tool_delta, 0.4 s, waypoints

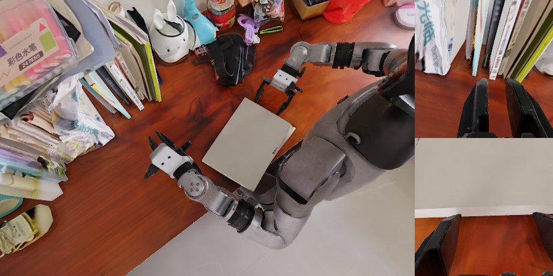R 177 689 322, -44 60 -66, -82 2 57, 67. L -131 583 193, -63 15 76, 73 -21 65, 15. Camera 701, 0 95 31, 100 0 0

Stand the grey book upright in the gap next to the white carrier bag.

R515494522498502501499 L491499470504497489499
